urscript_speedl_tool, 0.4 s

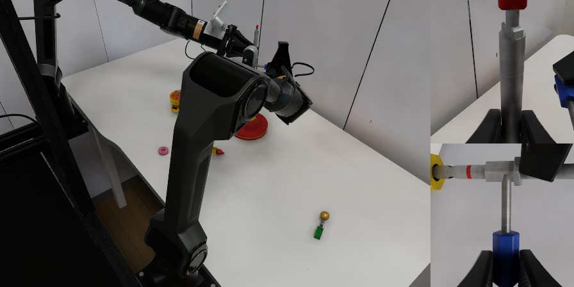R 145 457 746, -1 24 97, 7 -97 24, 13. L 98 442 808, 94 26 -24, -25 -1 -97, 10. Camera 702, 0 69 72, 100 0 0

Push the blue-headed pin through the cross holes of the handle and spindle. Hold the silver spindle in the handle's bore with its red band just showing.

speedl(in_tool([0.000, 0.000, 0.000, 0.00, 0.00, 0.00]), a=5) # right
rq_move(255) # right
speedl(in_tool([-0.014, 0.000, 0.003, 0.00, 0.00, 0.00]), a=5) # left
rq_move(255) # left
